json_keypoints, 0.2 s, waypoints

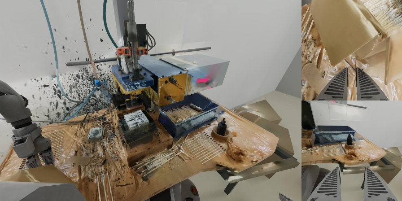R -66 -410 136, 87 2 -49, 8 -99 10, 73. L 36 501 29, -30 -22 -93, -58 81 0, 23. Base. Camera -236 27 588, 85 3 -53, 3 -100 -1
{"right": {"points": [-171.2, -412.8, 194.0, -70.1, -363.7, 131.3, -62.7, -456.5, 140.3]}, "left": {"points": [71.8, 526.5, 140.3, 23.3, 517.9, 28.8, 48.3, 483.1, 28.8]}, "base": [0.0, 0.0, 0.000]}

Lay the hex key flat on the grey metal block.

{"right": {"points": [-171.1, -412.7, 193.9, -70.0, -363.5, 131.0, -62.6, -456.7, 140.1]}, "left": {"points": [63.9, 520.9, 131.8, 14.1, 513.0, 20.7, 40.0, 476.9, 20.5]}, "base": [-0.1, -0.2, 0.000]}
